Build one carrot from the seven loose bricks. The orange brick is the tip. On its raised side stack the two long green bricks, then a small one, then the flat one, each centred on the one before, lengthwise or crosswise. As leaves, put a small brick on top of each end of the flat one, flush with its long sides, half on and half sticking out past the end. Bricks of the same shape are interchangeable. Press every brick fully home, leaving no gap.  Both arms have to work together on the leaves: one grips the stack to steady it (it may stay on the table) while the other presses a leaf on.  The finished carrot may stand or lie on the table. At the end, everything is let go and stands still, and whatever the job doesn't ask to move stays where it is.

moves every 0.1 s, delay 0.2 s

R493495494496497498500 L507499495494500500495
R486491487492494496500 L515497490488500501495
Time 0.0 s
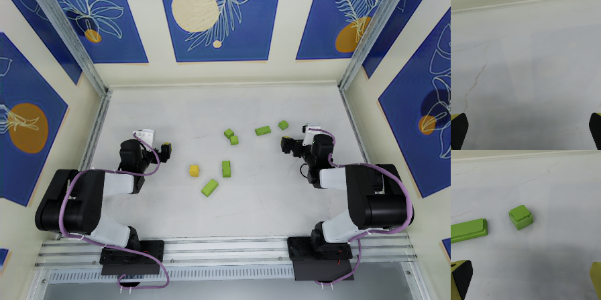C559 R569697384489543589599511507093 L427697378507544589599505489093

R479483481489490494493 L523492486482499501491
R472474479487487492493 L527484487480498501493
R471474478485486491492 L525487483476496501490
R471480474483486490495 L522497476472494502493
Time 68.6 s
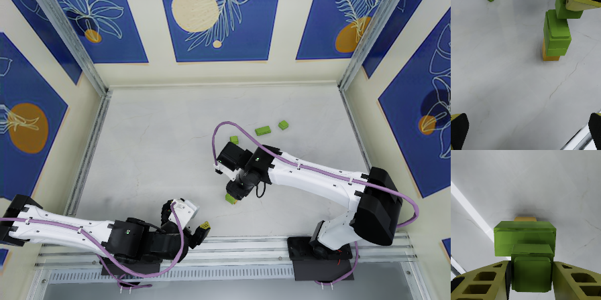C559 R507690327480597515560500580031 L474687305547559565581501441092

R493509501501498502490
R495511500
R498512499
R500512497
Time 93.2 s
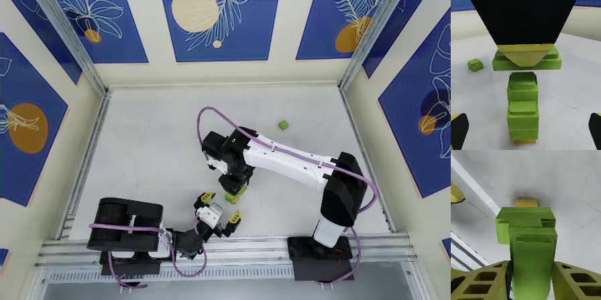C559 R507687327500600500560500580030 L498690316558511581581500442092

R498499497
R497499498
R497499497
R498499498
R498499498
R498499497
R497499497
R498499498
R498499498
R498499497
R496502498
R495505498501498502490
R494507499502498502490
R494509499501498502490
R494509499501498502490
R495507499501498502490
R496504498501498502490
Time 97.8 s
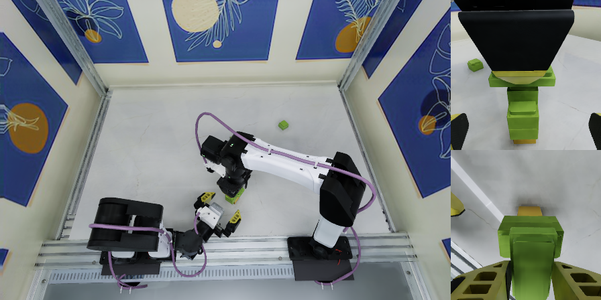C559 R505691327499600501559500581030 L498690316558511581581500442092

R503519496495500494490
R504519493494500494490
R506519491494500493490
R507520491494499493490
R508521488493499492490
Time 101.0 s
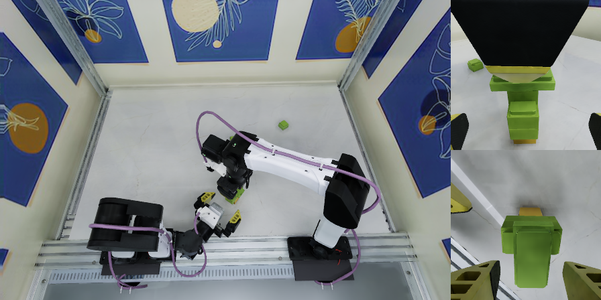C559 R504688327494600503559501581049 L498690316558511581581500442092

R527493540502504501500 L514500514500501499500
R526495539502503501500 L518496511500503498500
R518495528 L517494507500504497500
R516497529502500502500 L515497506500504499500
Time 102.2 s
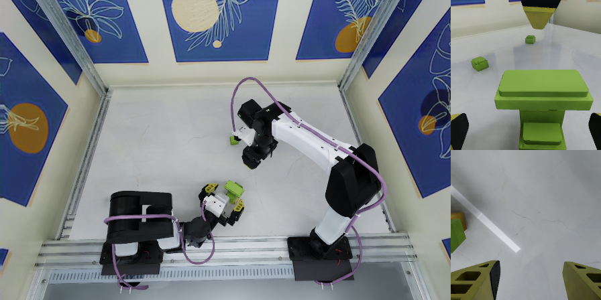C559 R525688353494600505568500573049 L501694325554513583584501445092

R515500538504501502500 L509494499501503498500
R519501544504502502500 L509494499501503498500
R516501538503502502500 L508494499501503498500
R516501538503502502500 L508494499501503498500
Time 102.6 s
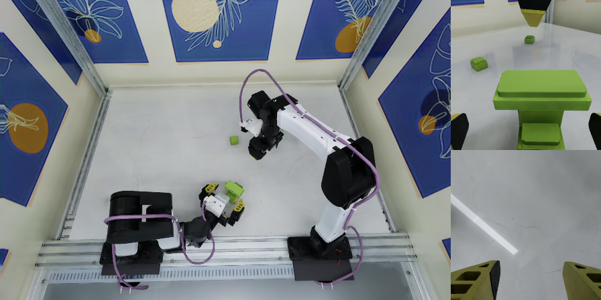C559 R531689363494600507570500571049 L501694325554513583584501445092

R516501538503501502500 L508494500501503498500
R520502544503502502500 L508494500501502498500
R518502535503502501500 L508494500501502498500
R519502535503502501500 L508494499501502498500
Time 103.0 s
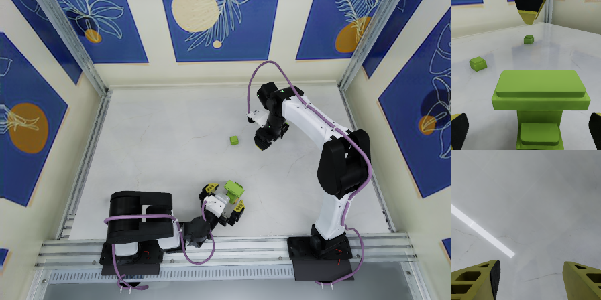C559 R537691373493599508573499569049 L501694325555513583583501445092

R519502536503502501500 L508494499501502498500
R522502543503503501500 L508494499501502498500
R520503534502503501500 L508494499501502498500
R521504532501503500500 L508494499501502498500
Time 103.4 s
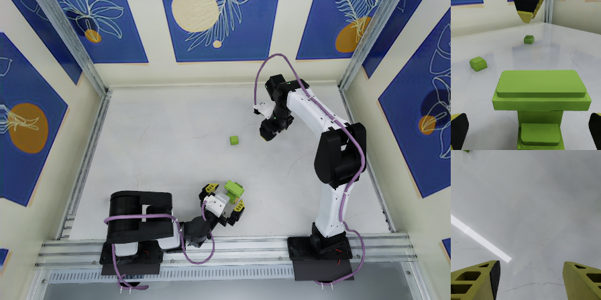C559 R543692384493599511575498567049 L501694325555513583583501445092

R521504532500502500500 L507495499
R524504538500503500500 L505496499
R523505527499503500500 L503498499
R524508523497503500500 L502498499
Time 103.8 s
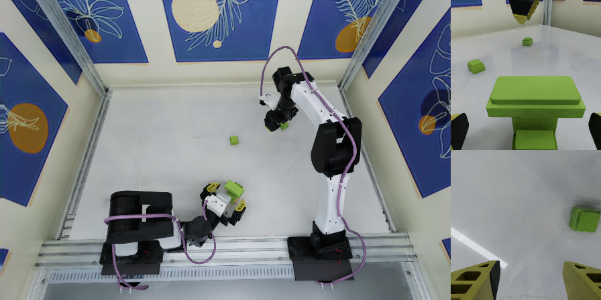C559 R548693396493599515577496564049 L503693325555512582583500444092

R522509522496503500500 L501498500
R521510526497503500500 L501498500
R522512521496503500500 L501498500
R517510508495502500500 L501498500
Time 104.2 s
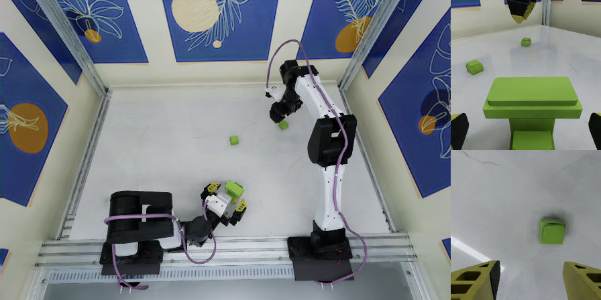C559 R554695406494599516579495561049 L503693325556512582583501444092

R512512501495501500500 L501498500
R508514497495500500500 L501498500
R507516500496500500500
R507518501496500500500
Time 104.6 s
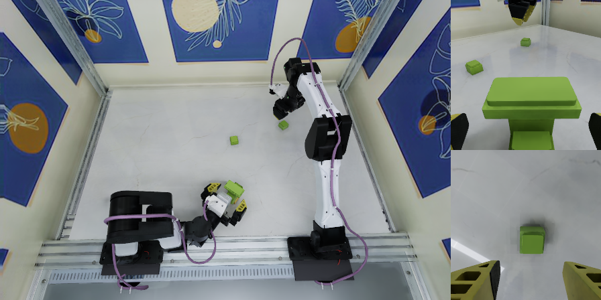C559 R558698411495599515581495559049 L503693325556512582582501443092

R507518502496501501500
R508515503497501501500
R508513504
R508511504
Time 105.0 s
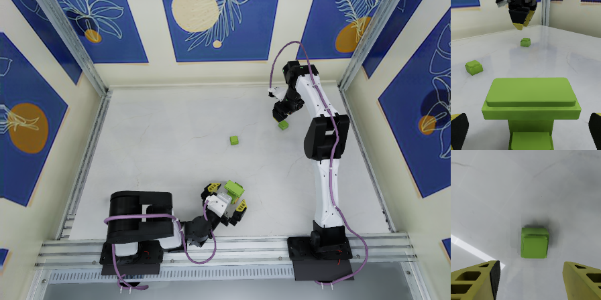C559 R558702410495599511580497560049 L503693325556512582582501443092

R507509504
R506509504
R505509503
R505509503
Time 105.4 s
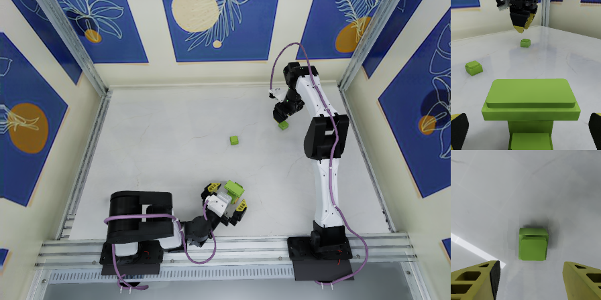C559 R559703410495599510580498560049 L503692325556512582582500443092

R505509503
R505509503
R505509503
R505509503
R505507503
R504504503
R503503503
R503503503
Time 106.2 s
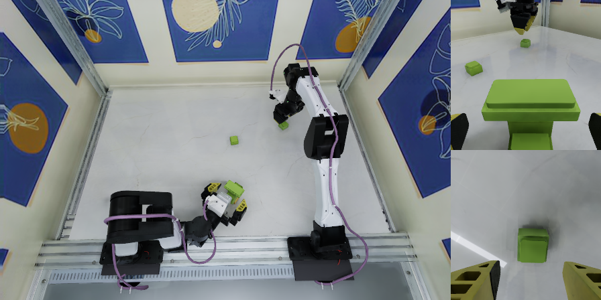C559 R560705410495599509580499559049 L503692325556512582582500443092

R503503503
R504503503
R503503503
R502503502
R501502502
R500501502
hold
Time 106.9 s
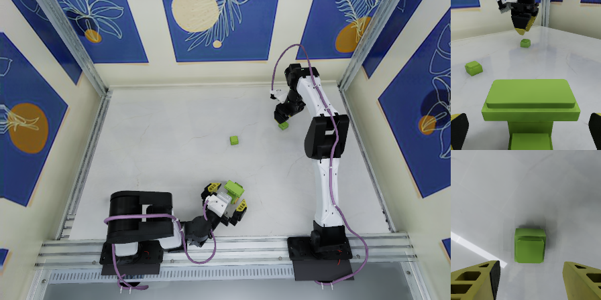C559 R560705411495599509581499559049 L503692325556512582582500443092

hold
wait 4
R500498502
R501498501
R501499500
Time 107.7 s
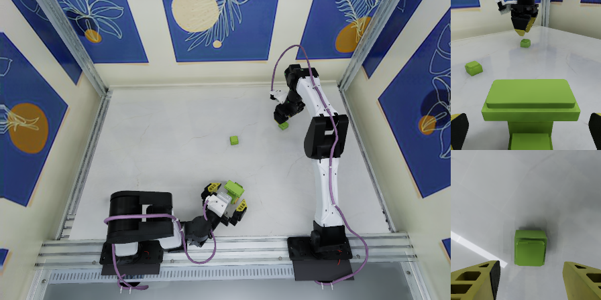C559 R560706411494599509581499559049 L503692325556512582582500443092

hold
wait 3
R500506499498501500500 L500500500500500500462
R500511498498502499500 L500500500500500500462
R500515498497503499500 L500500500500500500480
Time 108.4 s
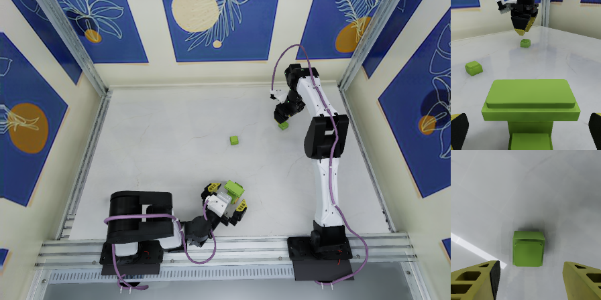C559 R560706411494599510581499559049 L503692325556512582582500443084

R500515498497503499500 L500500500500500500493
R501517497496503499500 L500500500500500500493
R501517496496503499500 L500500500500500500493
R501516497497503499500
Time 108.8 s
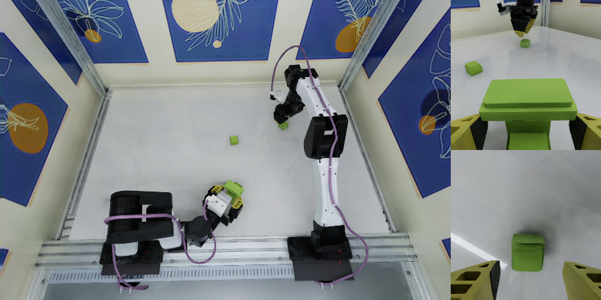C559 R560708411494599509581499559049 L503692325556512582582500443063

R500515497497503499500
R500517496497502499500
R501516496497502499500
R501514495497502499500
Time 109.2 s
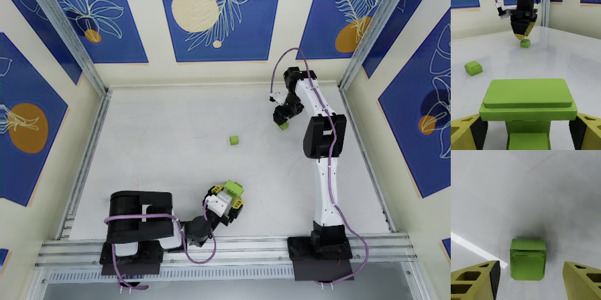C559 R560710412495600508581500559049 L503692325556512582582500443063

R501510496497502499500
R501509496497502499500
R501508496497502499500
R501507496498502499500
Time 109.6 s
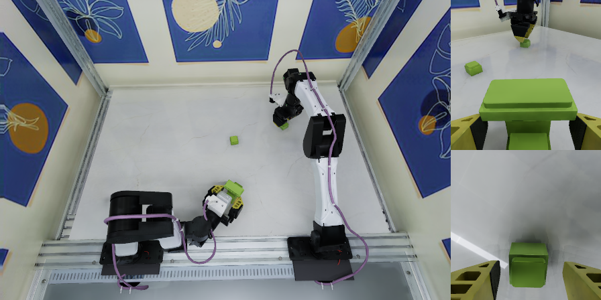C559 R560712411495600507581500559049 L503692325556512582582500443063

R500505497498502499500
R501505497498502499500
R501505496498502499500
R501505497
R501505497498502499500
R501505496498502499500
R500505496498502499500
R501505496498502499500
R501505496498502499500
R501504496498502499500
R501505496498502499500
R501505496498502499500
R501505496498502499500
R501505496498502499500
R501505496497502499500
R500504496498502499500
R500504497
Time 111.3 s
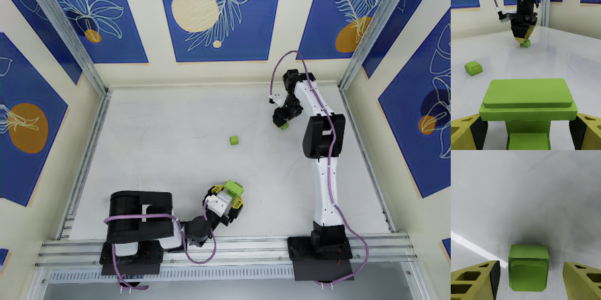C559 R560713411495600507581500558049 L503692325556512582582500443063

R500502498
R500502498
R500501498
R500501498
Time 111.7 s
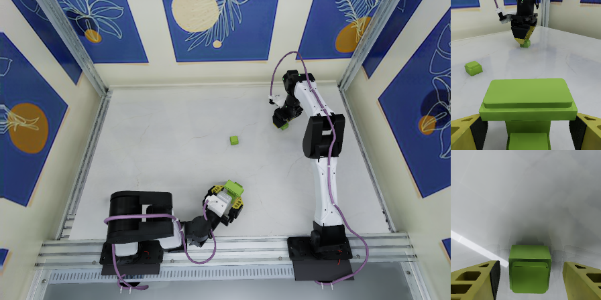C559 R561714411495600506582501558049 L503692325556512582582500443063

R500501498
R500501498499501499468
R500501498499501499468
R500501498499501499484
R500501499499501499487
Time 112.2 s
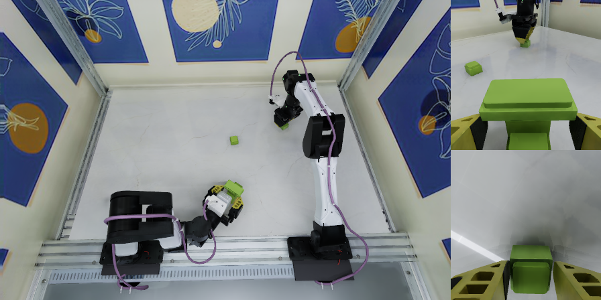C559 R561714411495600506582501558032 L503692325556512582582500443063

R500501499499501499488
R500501499500500499488
hold
hold
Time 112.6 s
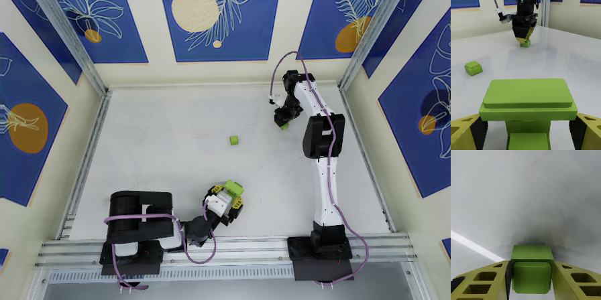C559 R561714411495600506582501557031 L503692325556512582582500443063

R501501498
R500502498
R500484497499501499490
R499467496
R490453485500509500490
R481449469499516500490
R476459453497520500490
R469457456501520500490
R467458465505519500490
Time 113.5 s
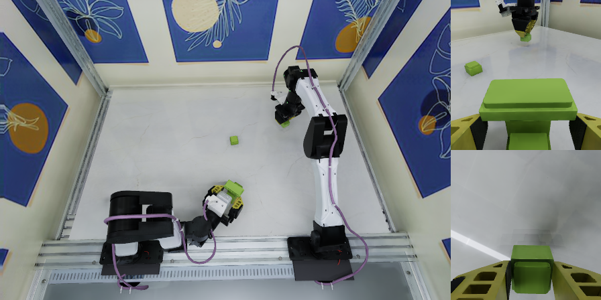C559 R559707407495600504587502549031 L503692325556512582582500443063

R478467483508515500490
R482473484507515500490
R482475480506516499490
R477472473506518499490
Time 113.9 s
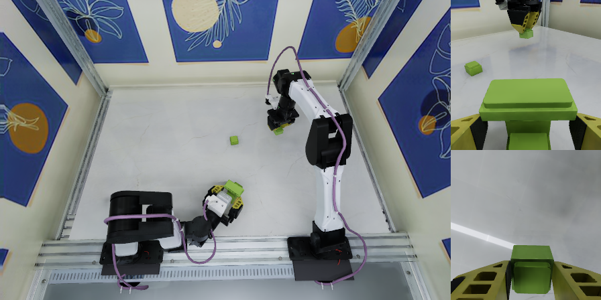C559 R550700394495600502594503535030 L503692325556512582582500443063

R479471481507513500490
R479470481508514500490
R480472478507516500490
R479473470506518500490
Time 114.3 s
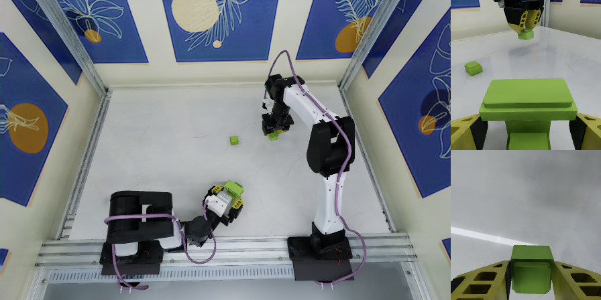C559 R544697385497600503598503522030 L503692325556512582582500443063

R481474478506513500490
R481473479507514501490
R482474477506516500490
R479474468505518500490
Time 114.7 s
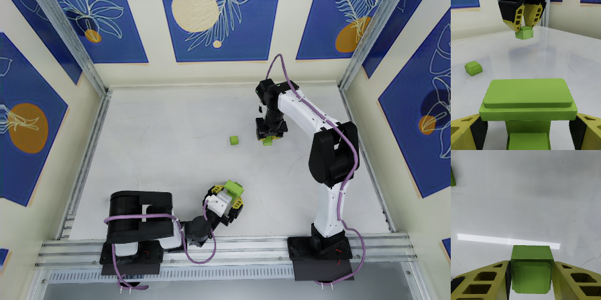C559 R537694377497600505600502509030 L503692325556512582582500443063

R483475476505514500490
R484475474505515500490
R485476472504517500490
R483476464503518499490
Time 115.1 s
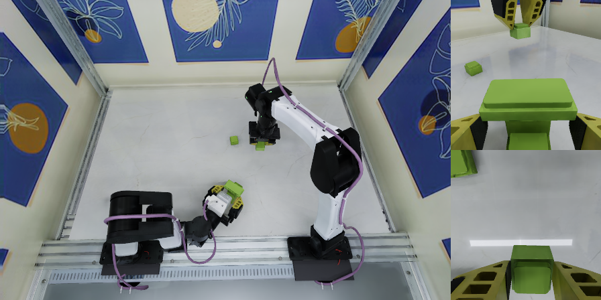C559 R530690369497600507600503496031 L503692325556512582582500443063

R487478471503514500490
R488478469502515500490
R489478467502517499490
R486477461501519499490
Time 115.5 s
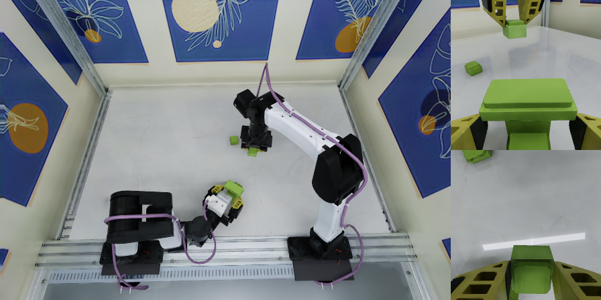C559 R522687361497600509598505483031 L503692325556512582582500443063

R490479467501514499490
R492478467501515499490
R492478467501517499490
R488476462502519499490
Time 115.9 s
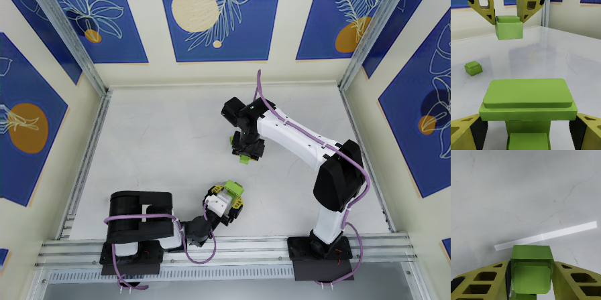C559 R515684352497600509595505470031 L503692325556512582582500443063

R491477469502514499490
R491476471503515499490
R492475474503516499490
R489474474503516499490
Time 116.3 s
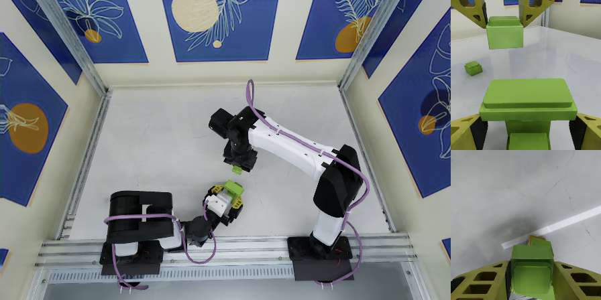C559 R510683341499600507591503458031 L503692325556512582582500443063

R489476474502514500490
R497481483502511499490
R501491490501508497490
R502497495501505496490
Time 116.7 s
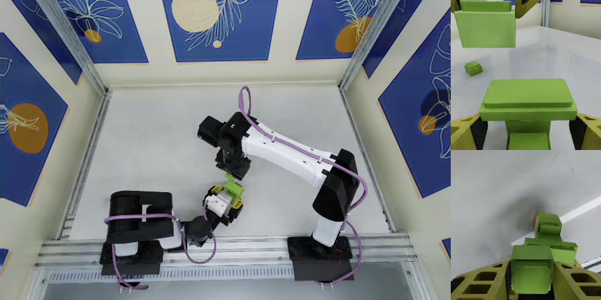C559 R504679334499600508584505447031 L503692325556512582582500443063

R500500496501503496490
R499502497501502496490
R499502498502501497490
R499501498502500497490
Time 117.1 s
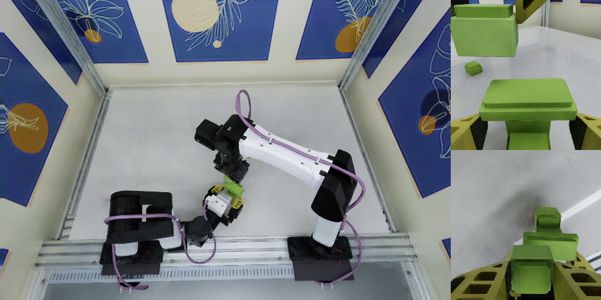C559 R503679332500600507581504442031 L503692325556512582582500443063

R498502499502500497490
R497504499502500497490
R498503500502500497490
R499499500503499498490
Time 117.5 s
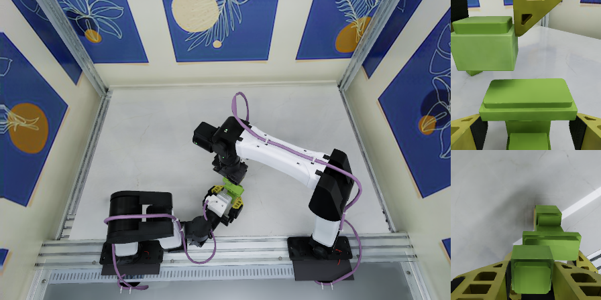C559 R503681331502600505580501441031 L503692325556512582582500443063

R500497500503499498490
R501497500503499498490
R501497500503499498490
R501497501503499498490
R501497501503499498490
R501497500503499498490
R501497500503499498490
R501497500503499498490
R501497500502499498490
R502497500502499498490
R502497500
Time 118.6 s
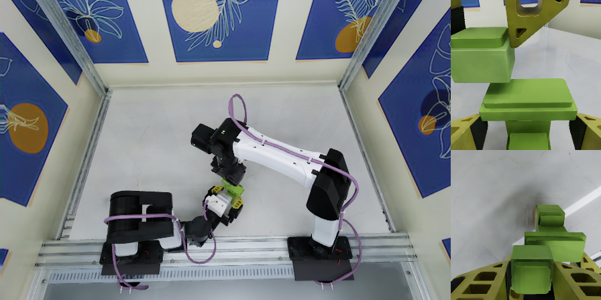C559 R502682331503600506580501440031 L503692325556512582582500443063

R502497501
R502497500
R502497500
R502497500
R502497500
R501497500
R501497500
R501497500
R501497500
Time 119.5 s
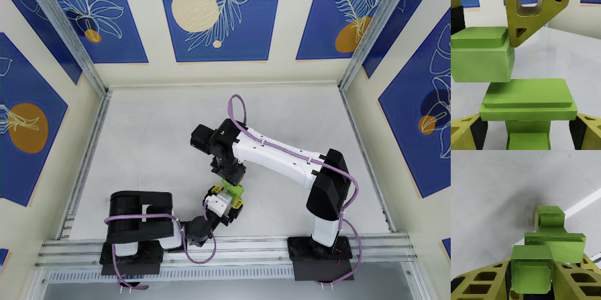C559 R502682331504600507581501441031 L503692325556512582582500443063

R501497500
R501497500
R502497499
R502499498
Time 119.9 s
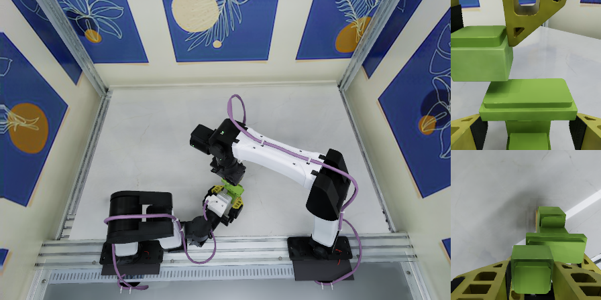C559 R502682332504600508581501441031 L503692325556512582582500443063

R502499498
R502499498
R502499499
R502499499
R500502499
R499505500
R498508500500500500490
R497509501
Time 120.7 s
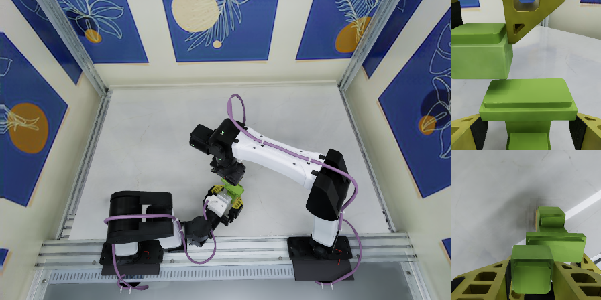C559 R502682332504600508581501441031 L503692325556512582582500443063

R495511501
R495512501
R496512501
R498510500
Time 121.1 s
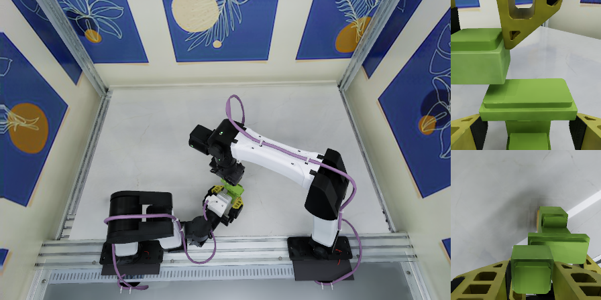C559 R501683332504600508581501441031 L503692325556512582582500443063

R499508500
R500507500
R500507500
R500507500
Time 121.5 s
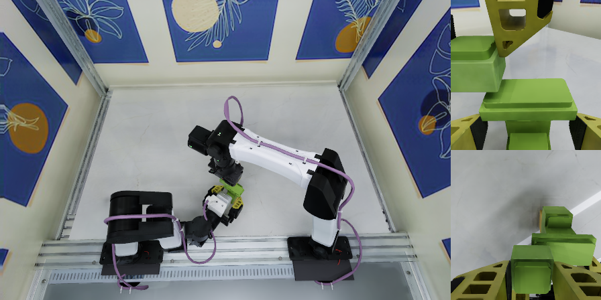C559 R500684332504600508581502441031 L503692325556512582582500443063

R500507500
R500507500
R500506500
R500504500
R500502500
hold
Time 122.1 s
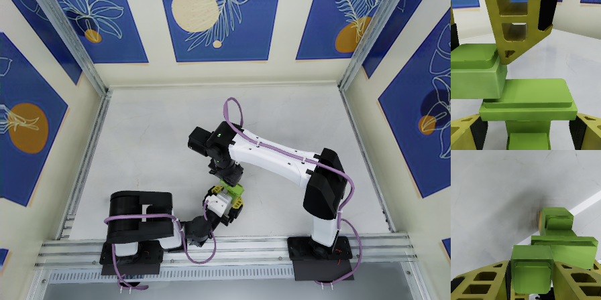C559 R500685332504600508581501441031 L503692325556512582582500443063

hold
hold
hold
hold
